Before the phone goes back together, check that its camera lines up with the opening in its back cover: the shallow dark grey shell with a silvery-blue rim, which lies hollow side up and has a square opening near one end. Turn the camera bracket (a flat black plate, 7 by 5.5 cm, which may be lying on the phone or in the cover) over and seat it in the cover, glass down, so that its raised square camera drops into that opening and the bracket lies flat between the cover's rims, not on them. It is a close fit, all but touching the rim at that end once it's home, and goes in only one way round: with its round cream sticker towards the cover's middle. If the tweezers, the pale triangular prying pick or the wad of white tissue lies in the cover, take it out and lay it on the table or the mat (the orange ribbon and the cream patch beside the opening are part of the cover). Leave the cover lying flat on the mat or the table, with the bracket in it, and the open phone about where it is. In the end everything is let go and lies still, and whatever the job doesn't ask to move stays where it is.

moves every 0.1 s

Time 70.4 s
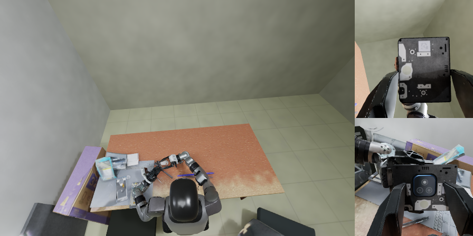C550 R463733344406511467465478591041e533724322 L464734344564458565473409467054e446742278

hold
R512496504501501500500 L491503498499497505500
R523491508 L483506497497494510500
R529487511502503502500 L481508496495491515500
R528487510502504503500 L483506498495489518500
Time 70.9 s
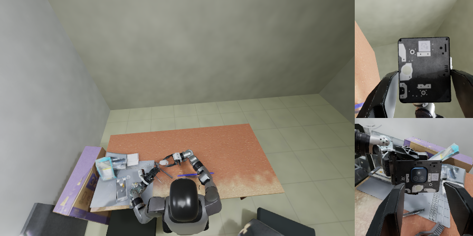C550 R471731348405512470468476592042e537724323 L459736343564470571487405471054e444741275

R518491506501503503500 L484504498495488518500
R508494502 L483503499494487518500
R501497500 L481503499494486517500
L480503499494485516500
L478505498493484516500e509502488
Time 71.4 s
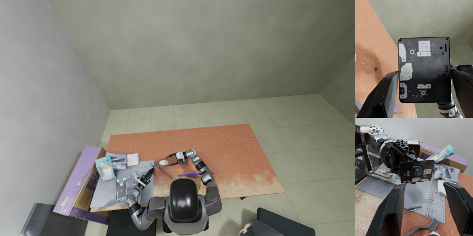C550 R474729349405511471469475592042e541724322 L452739342554494584517403482054e444739268

L477505498492483515500e510503489
L476506496491483514500
L475506496491483514500
L474507496491482513500
Re503496502 L473507496491481512500
